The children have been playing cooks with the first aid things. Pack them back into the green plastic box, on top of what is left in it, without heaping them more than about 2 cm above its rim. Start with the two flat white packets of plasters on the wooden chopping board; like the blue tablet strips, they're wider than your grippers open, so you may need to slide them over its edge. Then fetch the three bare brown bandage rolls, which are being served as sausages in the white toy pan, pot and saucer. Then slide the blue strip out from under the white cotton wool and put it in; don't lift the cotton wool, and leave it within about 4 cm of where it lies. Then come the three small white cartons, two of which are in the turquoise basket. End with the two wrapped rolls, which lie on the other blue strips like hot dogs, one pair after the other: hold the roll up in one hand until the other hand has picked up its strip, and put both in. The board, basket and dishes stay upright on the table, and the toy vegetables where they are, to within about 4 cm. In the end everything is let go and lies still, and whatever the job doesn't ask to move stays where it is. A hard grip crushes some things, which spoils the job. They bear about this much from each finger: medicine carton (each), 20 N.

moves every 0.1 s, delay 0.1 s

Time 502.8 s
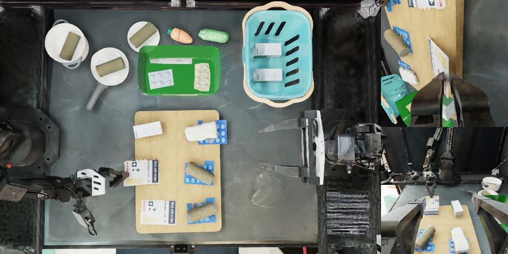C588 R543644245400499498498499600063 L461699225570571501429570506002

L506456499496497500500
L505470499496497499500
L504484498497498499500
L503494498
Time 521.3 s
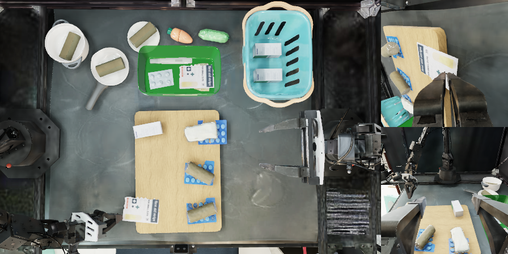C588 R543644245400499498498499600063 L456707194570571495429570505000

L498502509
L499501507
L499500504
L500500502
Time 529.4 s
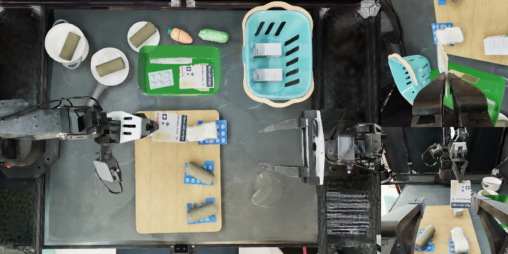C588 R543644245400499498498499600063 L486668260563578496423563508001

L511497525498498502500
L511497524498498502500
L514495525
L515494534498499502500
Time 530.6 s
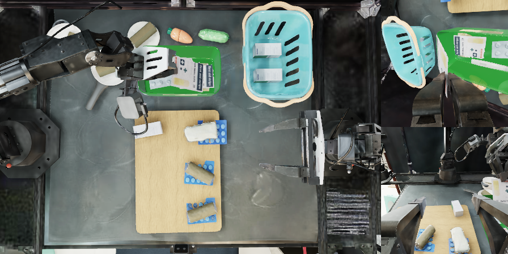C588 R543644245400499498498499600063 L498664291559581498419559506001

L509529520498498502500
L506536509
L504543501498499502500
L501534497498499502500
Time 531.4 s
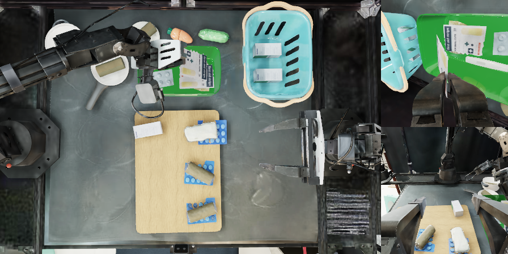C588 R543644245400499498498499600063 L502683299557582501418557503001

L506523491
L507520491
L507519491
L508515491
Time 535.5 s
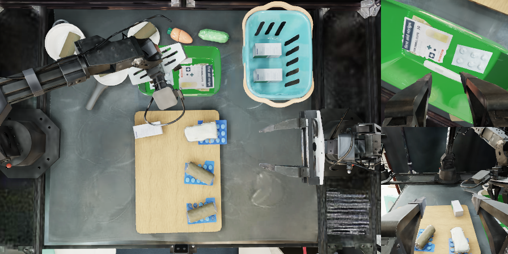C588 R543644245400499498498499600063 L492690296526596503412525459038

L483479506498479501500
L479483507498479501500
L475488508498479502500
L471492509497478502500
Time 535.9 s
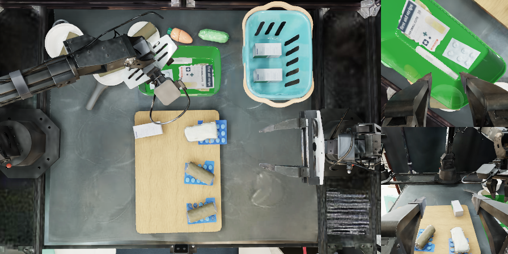C588 R543644245400499498498499600063 L487686295522597505425521437038

L469494509497478502500
L469494509498478502500
L469495509498478502500
L469495509498478502500
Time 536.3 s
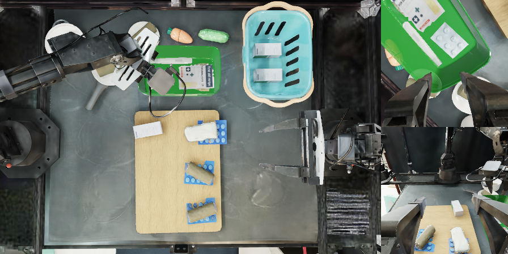C588 R543644245400499498498499600063 L477686297517598506444515418038

L468496509497478502500
L468496509497479502500
L468497509497478503500
L468497508497478503500
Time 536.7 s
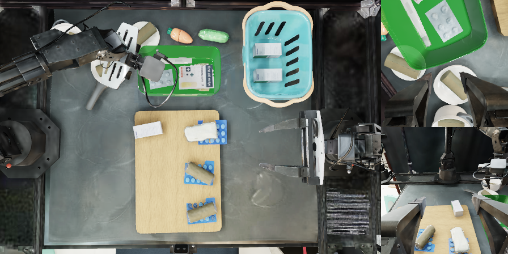C588 R543644245400499498498499600063 L467686298512599505467509406038

L469498508497478503500
L470500507497479503500
L472502508497478503500
L474503507497479503500
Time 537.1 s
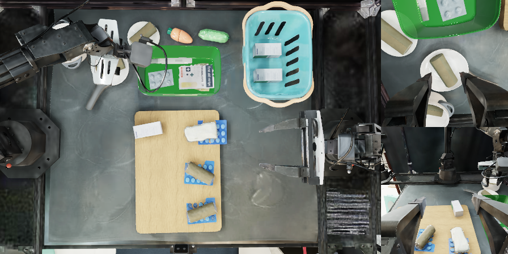C588 R543644245400499498498499600063 L459687300507600502493503400038

L482501506499486502500
L486502504499487501500
L487504504499486501500
L486505505499486502500
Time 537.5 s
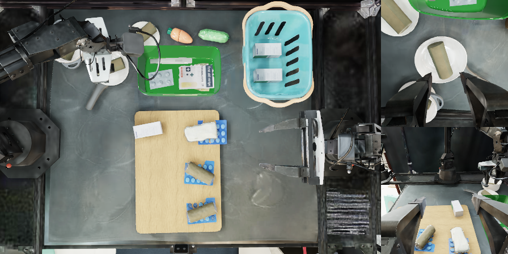C588 R543644245400499498498499600063 L454689300504600500511500401038

L490505505499488501500
L493506504499490501500
L494507503499491501500
L495509504499492502500
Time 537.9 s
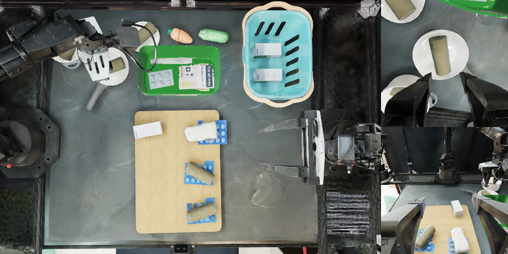C588 R543644245400499498498499600063 L452690301503600499524498403038

L495510504499491502500
L496508503499493502500
L496505503499496501500
L497503503
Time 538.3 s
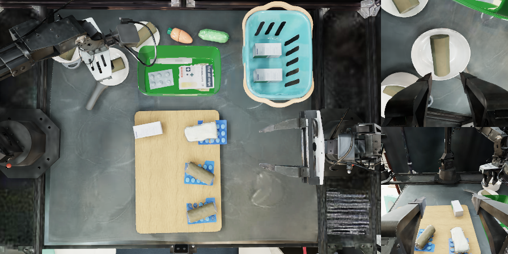C588 R543644245400499498498499600063 L452692301502600498531497405038

L497502503
L497502503
L497502503
L497502503
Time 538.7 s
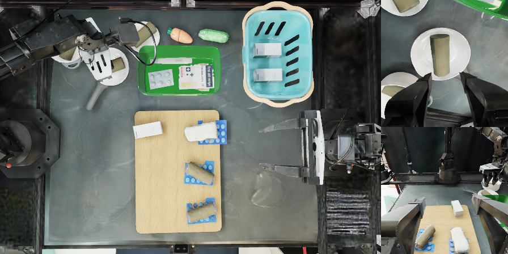C588 R543644245400499498498499600063 L451693301502600497532497405038

L498501502
hold
hold
hold
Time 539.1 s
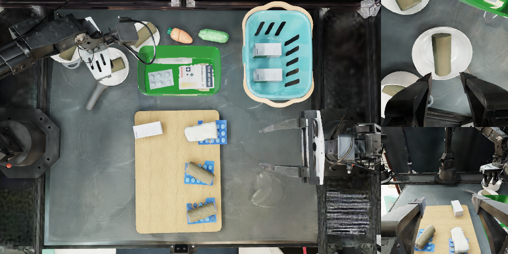C588 R543644245400499498498499600063 L451693302501600497532497405038

hold
L500513502500500500512
L499525503500501500512
L498522502500501500507
L498521501
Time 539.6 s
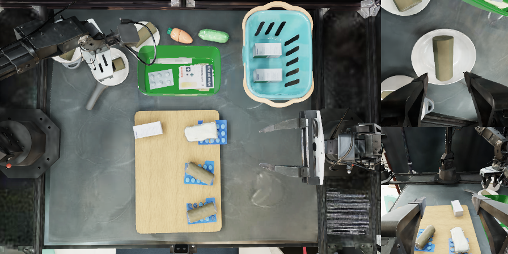C588 R543644245400499498498499600063 L451698302501600497532497405050

L499520501
L500521501
L499517500
L499513500
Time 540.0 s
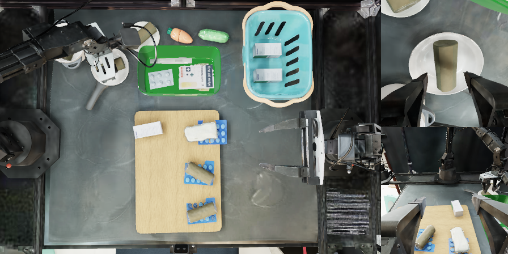C588 R543644245400499498498499600063 L450705303501600497532497405050

L500511500
L500511499
L499510499
L499509499
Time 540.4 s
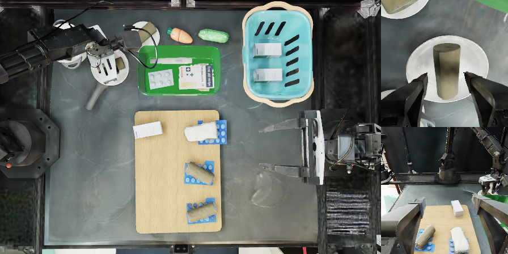C588 R543644245400499498498499600063 L450709303502600498532497405050

L499509499
L499508499
L499505499
hold
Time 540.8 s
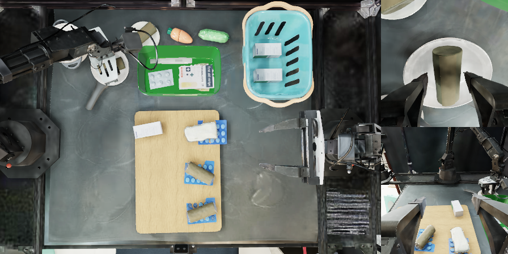C588 R543644245400499498498499600063 L450711303502600498532497405050

hold
hold
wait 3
L500500500500500500470
L501499500500500500470
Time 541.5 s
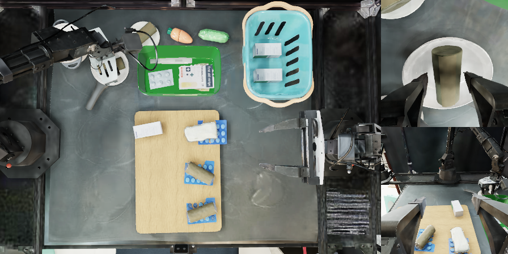C588 R543644245400499498498499600063 L450711303501600497531497405038

L500499500500500500482
L501499500500500500493
L501499500500500500493
L501499500500500500493
L500485500
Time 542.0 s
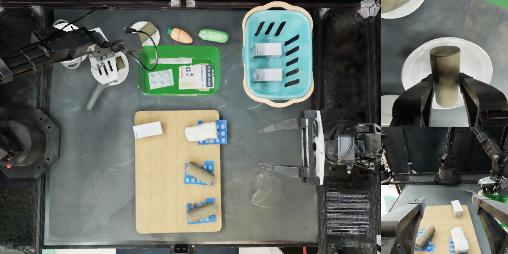C588 R543644245400499498498499600063 L450711303501600497531497405028

L501471501
L502455502502496500490
L505445504503491500490
L509447503504485501490
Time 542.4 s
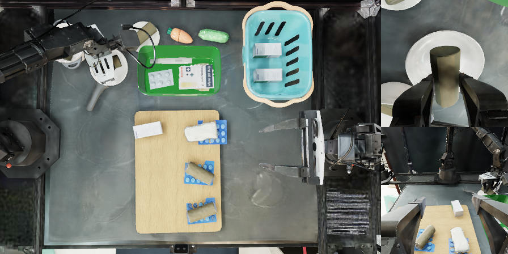C588 R543644245400499498498499600063 L449701302499600496536497407028

L512451501505481501490
L519460499505480502490
L524464498505481502490
L532472497505481502490
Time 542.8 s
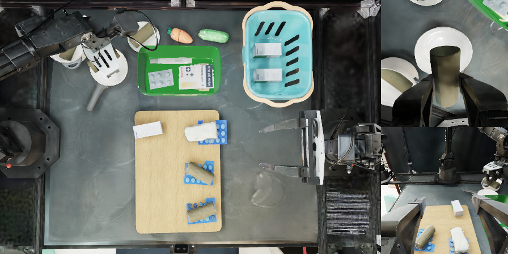C588 R543644245400499498498499600063 L454687302495600500559503419028

L537480495504481503490
L541488494503481503490
L544491493504482503490
L533493496503488501490
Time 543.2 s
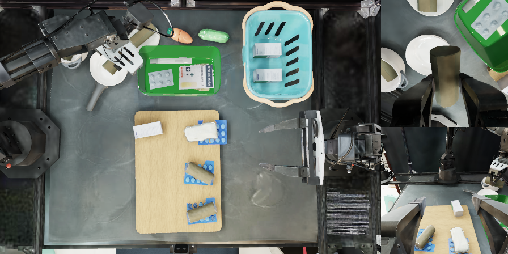C588 R543644245400499498498499600063 L467684301489599501577509436028

L533494495503488501490
L537495495504484502490
L530496496503488501490
L528500494503488501490
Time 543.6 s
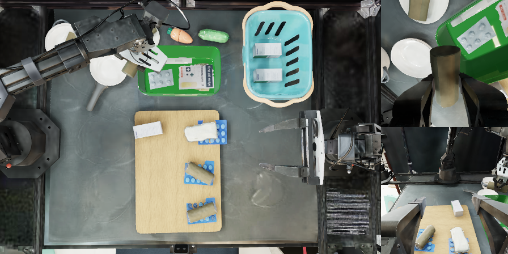C588 R543644245400499498498499600063 L478684299486599501585513450028

L529503495503483502490
L528511496504480503490
L526517494504480503490
L520523496504480502490
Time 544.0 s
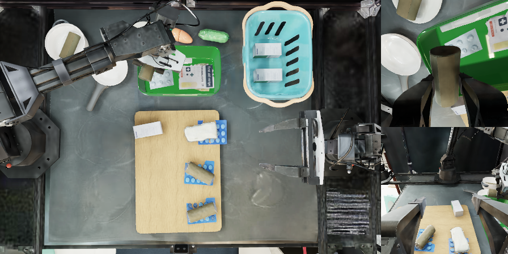C588 R543644245400499498498499600063 L486690298481598501594519472028

L514529498504480502490
L509518500503488500490
L506516500503492500490
L503516500502493500490
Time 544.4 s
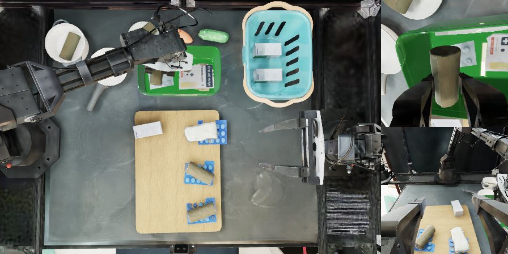C588 R543644245400499498498499600063 L489699298478597499597522490028

L501519499502494500490
L499518499502495500490
L499510499501496500490
L498507500
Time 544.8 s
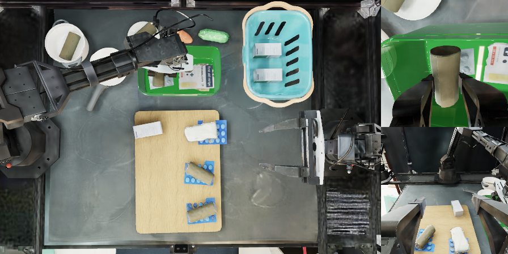C588 R543644245400499498498499600063 L489705298478597499597522496028

L497507500
L497507500
L498507500
L498507500
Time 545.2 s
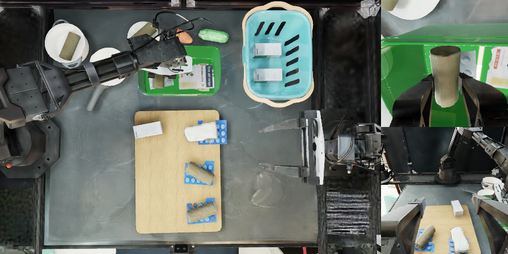C588 R543644245400499498498499600063 L488708298477597499597523496028

L498506501
L497505501
L498503501
hold
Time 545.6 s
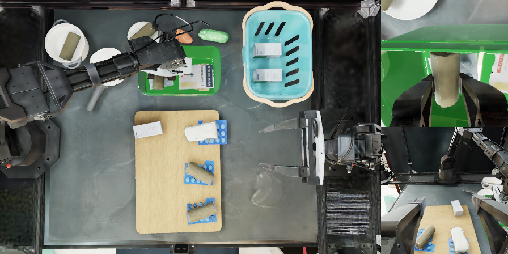C588 R543644245400499498498499600063 L488711298477597499597523496028

L498499501
L498498501
L499498501
L499497502
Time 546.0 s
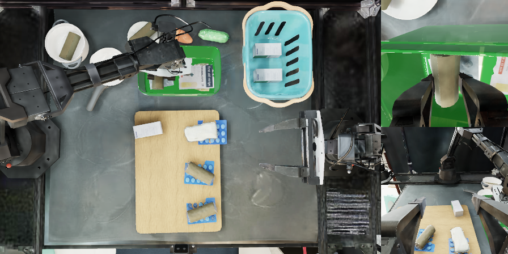C588 R543644245400499498498499600063 L488711298477597499597523496028

L499497502
L500497501
L500497501
L501497500
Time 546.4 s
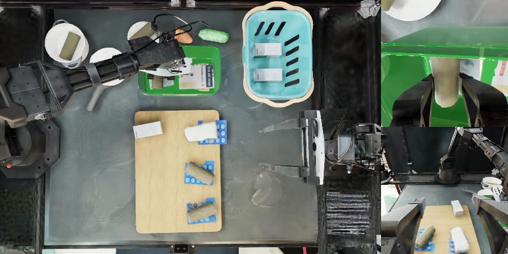C588 R543644245400499498498499600063 L487711298477597499597523497028

L501497500
L501497500
L501497500
L501498500
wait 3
L500499500500500500514
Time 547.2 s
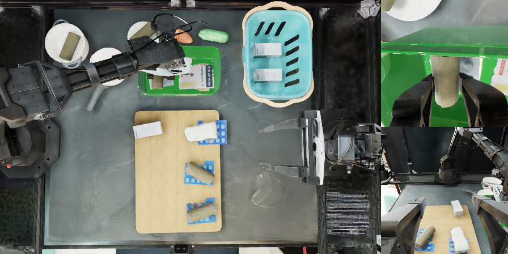C588 R543644245400499498498499600063 L487711298477597499597523497028

L500499500500500500514
L500500499500500500510
hold
hold
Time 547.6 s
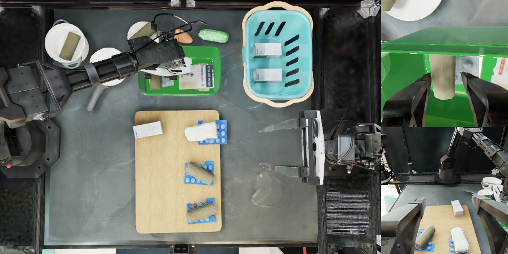C588 R543644245400499498498499600063 L487711298477597499597523497041

hold
hold
L503487500
L506473500
L506454501500503498500
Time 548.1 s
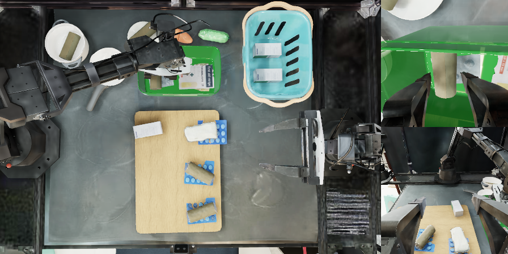C588 R543644245400499498498499600063 L487708298476597499597524497041

L506442502500505495500
L490444505499508494500
L475450510499510493500
L464471515499508494500
